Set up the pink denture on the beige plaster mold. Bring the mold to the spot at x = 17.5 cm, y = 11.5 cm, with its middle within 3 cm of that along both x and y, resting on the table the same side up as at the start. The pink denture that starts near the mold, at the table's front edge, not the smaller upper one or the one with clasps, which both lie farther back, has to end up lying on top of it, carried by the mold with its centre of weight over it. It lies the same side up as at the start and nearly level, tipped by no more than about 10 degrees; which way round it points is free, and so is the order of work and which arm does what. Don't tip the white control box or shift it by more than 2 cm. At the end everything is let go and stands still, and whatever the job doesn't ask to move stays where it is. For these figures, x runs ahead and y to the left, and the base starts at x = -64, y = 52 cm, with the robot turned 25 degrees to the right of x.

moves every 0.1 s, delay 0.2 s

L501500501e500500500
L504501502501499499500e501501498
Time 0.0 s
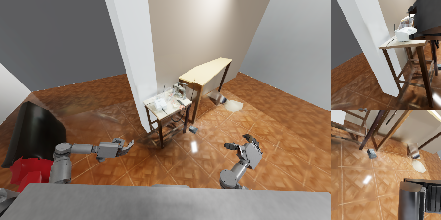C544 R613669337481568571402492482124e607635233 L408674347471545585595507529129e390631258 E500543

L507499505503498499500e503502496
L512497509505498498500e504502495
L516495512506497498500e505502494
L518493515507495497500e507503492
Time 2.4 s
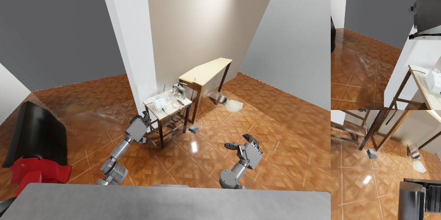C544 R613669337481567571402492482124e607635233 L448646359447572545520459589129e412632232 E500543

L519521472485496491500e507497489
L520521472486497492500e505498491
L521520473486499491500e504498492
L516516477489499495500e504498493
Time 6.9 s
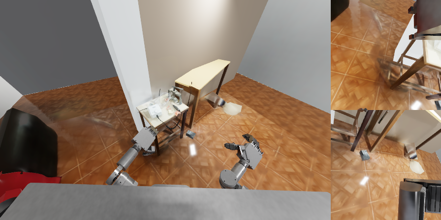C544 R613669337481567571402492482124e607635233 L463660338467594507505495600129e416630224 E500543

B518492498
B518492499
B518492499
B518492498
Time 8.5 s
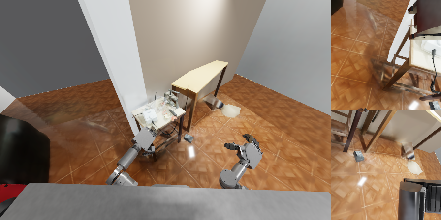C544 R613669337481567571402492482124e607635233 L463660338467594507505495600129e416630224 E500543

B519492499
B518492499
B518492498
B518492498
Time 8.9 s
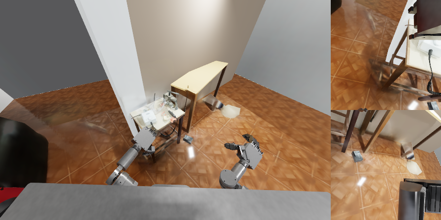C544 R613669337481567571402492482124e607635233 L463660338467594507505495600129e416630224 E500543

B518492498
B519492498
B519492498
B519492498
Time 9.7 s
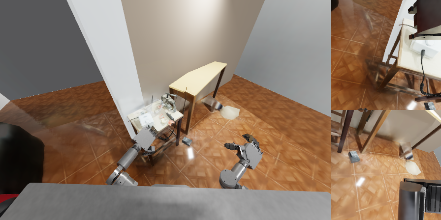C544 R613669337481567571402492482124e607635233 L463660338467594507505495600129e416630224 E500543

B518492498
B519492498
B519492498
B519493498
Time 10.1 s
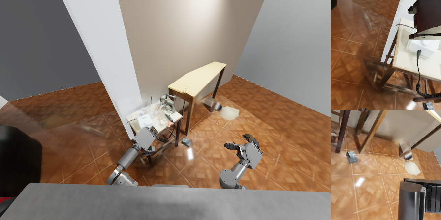C544 R613669337481567571402492482124e607635233 L463660338467594507505495600129e416630224 E500543

B518493498
B518493499
B518492499
B518492498
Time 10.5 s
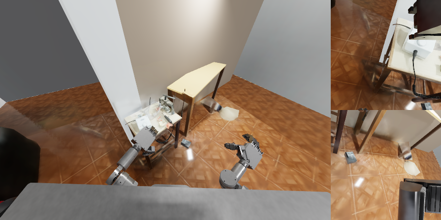C544 R613669337481567571402492482124e607635233 L463660338467594507505495600129e416630224 E500543

B519492498
B519492498
B519492498
B519492498
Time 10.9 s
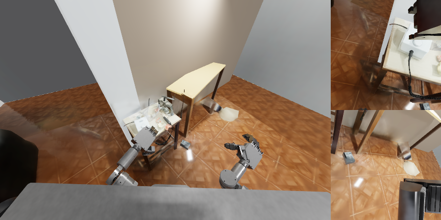C544 R613669337481567571402492482124e607635233 L463660338467594507505495600129e416630224 E500543

B518492498
B518492498
B518492498
B518492498
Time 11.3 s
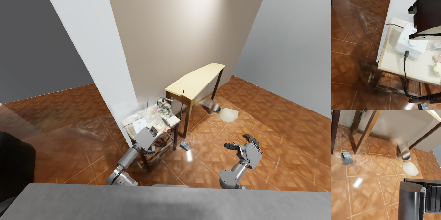C544 R613669337481567571402492482124e607635233 L463660338467594507505495600129e416630224 E500543

B519492499
B519492499
B519492498
B519492498
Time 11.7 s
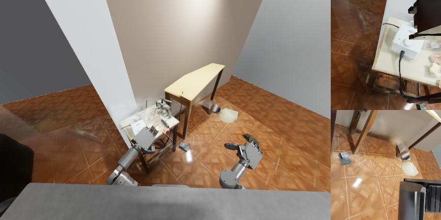C544 R613669337481567571402492482124e607635233 L463660338467594507505495600129e416630224 E500543

B518492498
B518493498
B518493498
B518493499
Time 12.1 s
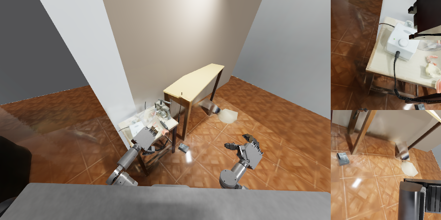C544 R613669337481567571402492482124e607635233 L463660338467594507505495600129e416630224 E500543

B519492499
B519492498
B519492498
B519492498
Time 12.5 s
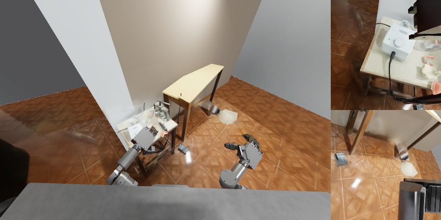C544 R613669337481567571402492482124e607635233 L463660338467594507505495600129e416630224 E500543

B518492498
B518492498
B518492498
B518492498
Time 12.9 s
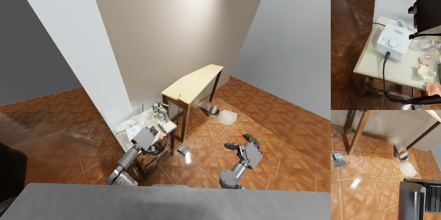C544 R613669337481567571402492482124e607635233 L463660338467594507505495600129e416630224 E500543

B514494499
B509496499
B505498500
hold
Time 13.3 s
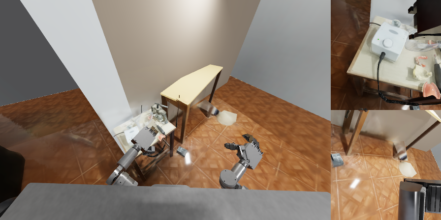C544 R613669337481567571402492482124e607635233 L463660338467594507505495600129e416630224 E500543

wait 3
B505496499
B509493498
B513490497
B515489497
B515488497
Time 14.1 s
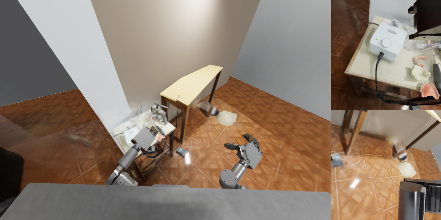C544 R613669337481567571402492482124e607635233 L463660338467594507505495600129e416630224 E500543

B515488497
B515488497
B516488497
B516488497
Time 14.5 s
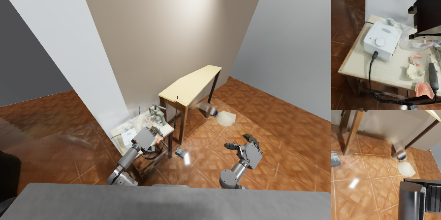C544 R613669337481567571402492482124e607635233 L463660338467594507505495600129e416630224 E500543

B516488497
B516488497
B515488497
B515488497
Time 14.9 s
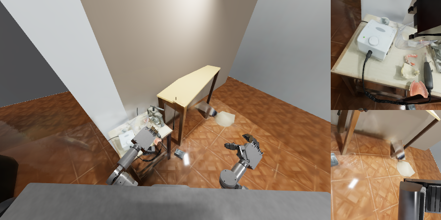C544 R613669337481567571402492482124e607635233 L463660338467594507505495600129e416630224 E500543

B515488497
B516488497
B516488497
B512491497
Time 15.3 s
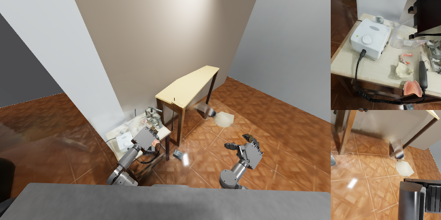C544 R613669337481567571402492482124e607635233 L463660338467594507505495600129e416630224 E500543

B508494498
B504497499
hold
hold
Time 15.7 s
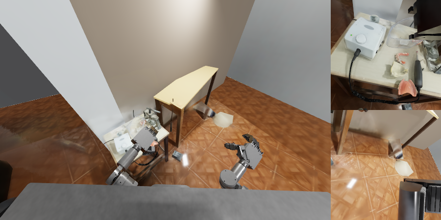C544 R613669337481567571402492482124e607635233 L463660338467594507505495600129e416630224 E500543

hold
R500500500500500500460 L500500500500500500460
R500500500500500500460 L500500500500500500460
R500500500500500500495
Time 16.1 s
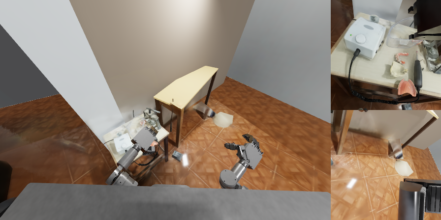C544 R613669337481567571402492482097e607635233 L464660338467594507505495600102e416630224 E500543

R500501500500500500486 L500500500500500500491
L500500500500500500490
hold
hold
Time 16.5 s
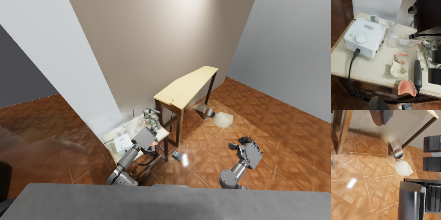C544 R613669337481568571402492482063e607635233 L464660338467594507505495600076e416630224 E500543

hold
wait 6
L500503503e503500501
L498513511501500502500e505500506
L496525520e506501514
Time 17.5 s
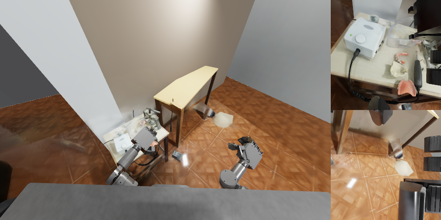C544 R613669337481568571402492482064e607635233 L464660338466594507506495600075e416630225 E500543

L490533528500500502500e506502521
L487537532e507501526
L485538532500498500500e508500528
L483535529500497499500e509499526
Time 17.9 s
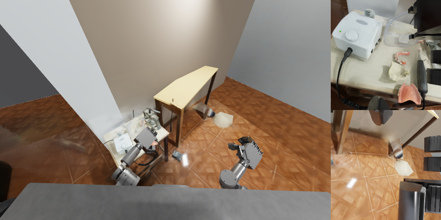C544 R613669337481568571402492482064e607635233 L461672347464593507507495600075e419630231 E500543

L484529524500497497500e506499524
L486521518500498498500e504498518
L492512510e503499511
L497504504e501499504
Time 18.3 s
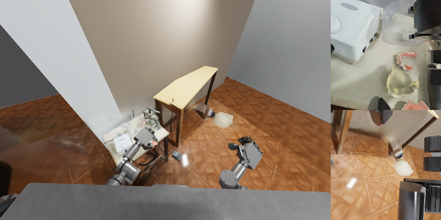C544 R613669337481568571402492482064e607635233 L455686358465594506503495600075e421630241 E500543

hold
hold
hold
hold
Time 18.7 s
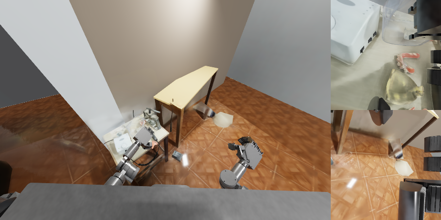C544 R613669337481568571402492482064e607635233 L454688359466594506502495600075e422630244 E500543

L499506501e504499502
L496519503e505498509
L494527503e504498513
L495521501e503498511
L498508501e501499505
hold
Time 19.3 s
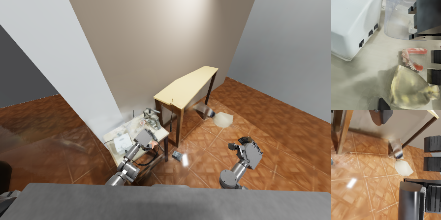C544 R613669337481568571402492482064e607635233 L452696360466594505503495600076e424629247 E500543

hold
hold
hold
L499500500500500500493
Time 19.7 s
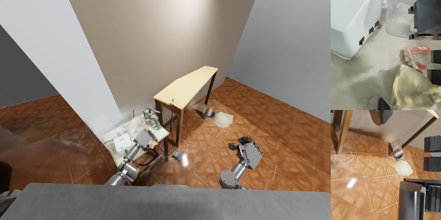C544 R613669337481568571402492482064e607635233 L452697361466594506502495600076e424629248 E500543

L500500500500500500493
L500500500501500500487
L500500500500499500493
L500500500500500500493
L500500500500500500487
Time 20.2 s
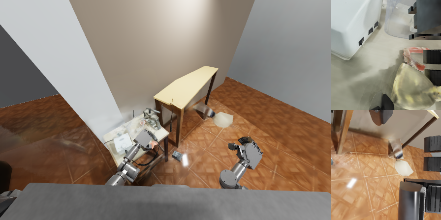C544 R613669337481568571402492482064e607635233 L452696361466594506502494600059e424629248 E500543

hold
hold
L500500500500500500505
hold
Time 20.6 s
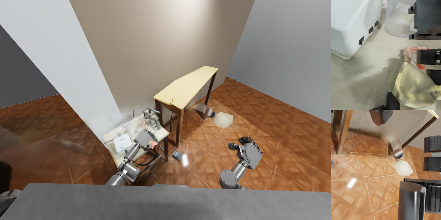C544 R613669337481568571402492482064e607635233 L452697361466594506502495600046e424629248 E500543

hold
L500500500500500500505
L500500500500500500505
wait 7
L500490500
L500480500
L500487500
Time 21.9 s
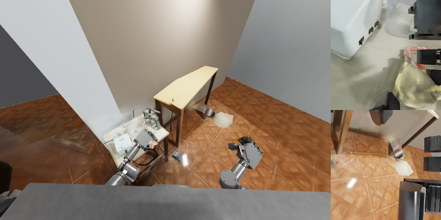C544 R613669337481568571402492482064e607635233 L451696361466594505502495600047e424629247 E500543

L499498499
hold
hold
hold
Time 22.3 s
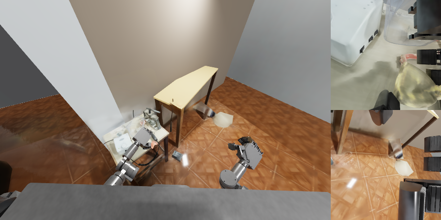C544 R613669337481568571402492482064e607635233 L451691361466594506501494600047e423629245 E500543

hold
L498500495500498500500
L495500489500496500500
L495500487500495499500
L494500487500495500500
L496500491
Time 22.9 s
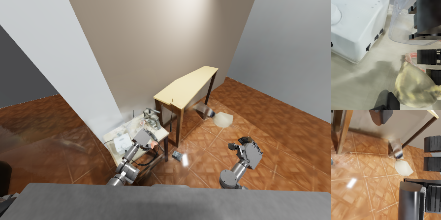C544 R613669337481568571402492482064e607635233 L450692358466594504498495600047e425629242 E500543

L497501492500497499500
L496501491500496500500
L496501490500496500500
L497500491500496499500
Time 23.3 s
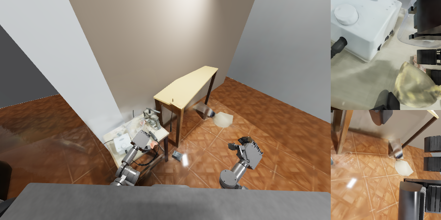C544 R613669337481568571402492482064e607635233 L448692354465594503493495600047e429628237 E500543

L497500493
L498502494500497500500
L497503494500497500500e515493498
L498502495500497499500
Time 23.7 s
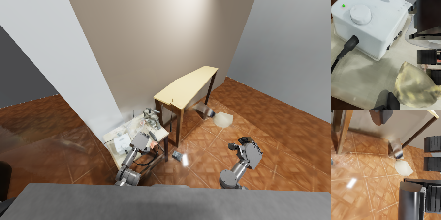C544 R613669337481568571402492482064e607635233 L446691351465594501488494599047e433627234 E500543

L498503495500497501500
L499502496
L499502496500498499500
L498503497
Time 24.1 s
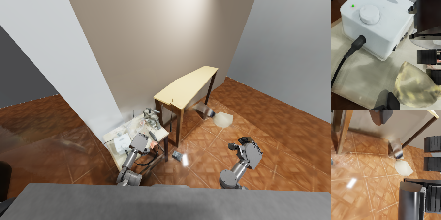C544 R613669337481568571402492482064e607635233 L445692349465594500484494599047e438624233 E500543

L499503498500499500500
L499504499
L500503499500499500500
L500503499
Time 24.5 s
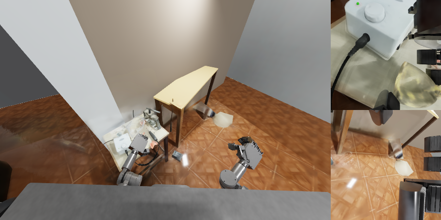C544 R613669337481568571402492482064e607635233 L445694348465594499482494598047e439624233 E500543

L500502499500499500500
L499502499
L500502499
L500503499500499500500
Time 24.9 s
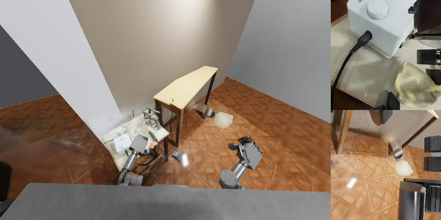C544 R613669337481568571402492482064e607635233 L445695347465594499481494598047e440623233 E500543

L500503500
L500502500
L499502499500499500500
L499502499
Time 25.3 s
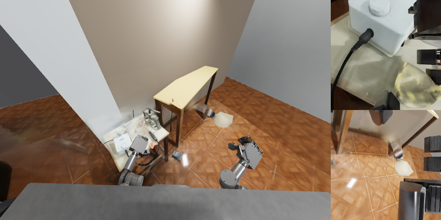C544 R613669337481568571402492482064e607635233 L445696347465594498480494598047e441623234 E500543

L500502500
L500502500500499500500
hold
hold
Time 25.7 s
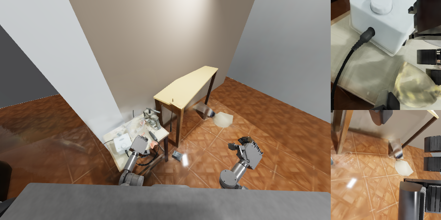C544 R613669337481568571402492482064e607635233 L444697347465594498479494598047e441622234 E500543

hold
hold
L500500500500500500535
L500501499500500500535
L500500500500500500513
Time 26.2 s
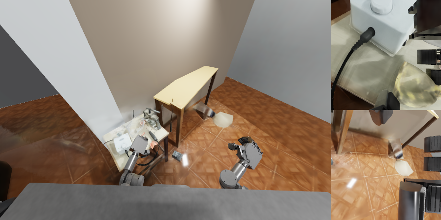C544 R613669337481568571402492482064e607635233 L444697347465594498479494598055e442622235 E500543

hold
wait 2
L500495500
L500488500
L500477499
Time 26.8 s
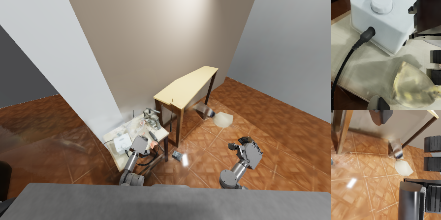C544 R613669337481568571402492482064e607635233 L444697347465594498478494597075e442622234 E500543

L500469499
L502461496
L503455493
L505453490
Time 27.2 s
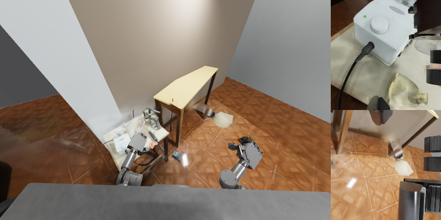C544 R613669337481568571402492482064e607635233 L444686346465594497478494597075e442621228 E500543

L507452487
L505472491
L501494497
hold
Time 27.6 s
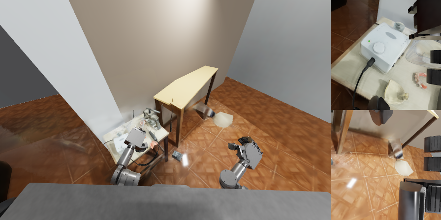C544 R613669337481568571402492482064e607635233 L446666343466594498478494597075e440620220 E500543

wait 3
R499499502500499499500e502500500
R496495508499494497500e508499500
R492491514499489494500e516498500
R487488519499484490500e523497502
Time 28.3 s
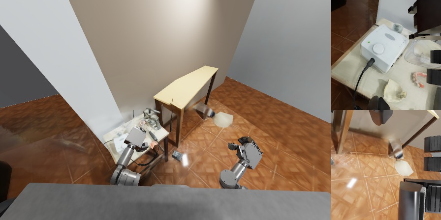C544 R613669338481568571402492480064e608635233 L447665342466594498478494597075e440620219 E500543

R482486522498479487500e530495503
R476483521497475484500e535492503
R470484517497472480500e539489504
R465486511497470477500e540486506
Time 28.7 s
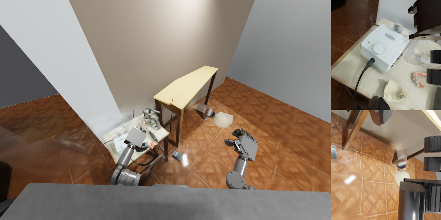C544 R606664346474574562411506456064e618633233 L447665342466594498478494597075e440620219 E500543

R462490503496469475500e541483507
R462494494496469473500e541480508
R464499485497469472500e540477509
R467504478498470472500e537475510
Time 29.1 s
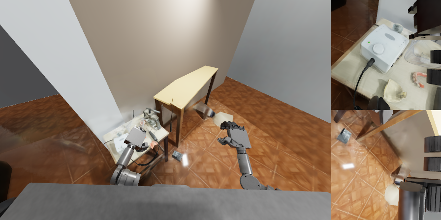C544 R591658350478586546445528422064e635627235 L447665342466594498478494597075e440620219 E500543

R473508472498471472500e534474510
R479510469498473473500e531473509
R485512468499476476500e526475509
R491512469499479479500e521477508
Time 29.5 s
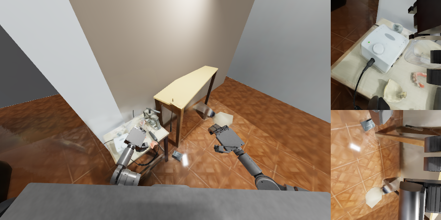C544 R578660341498593537497537407064e650617239 L447665342466594498478494597075e440620219 E500543

R496510474499483483500e517480506
R498508480499487488500e512485505
R500504489500492493500e507491503
R500502496500497497500e502497501
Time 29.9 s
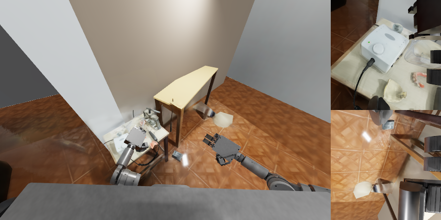C544 R574664329514592537533531411064e658608241 L447665342466594498478494597075e440620219 E500543

hold
hold
hold
hold
